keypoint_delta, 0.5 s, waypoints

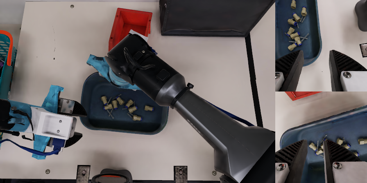R -53 582 199, -17 97 17, 91 22 -36, 25. L -154 585 80, 52 85 1, -22 15 -96, 41. Camera 691, 0 96 28, 100 0 0

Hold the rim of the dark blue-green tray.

R499497502497499500497500500 L503502500503497500501500492
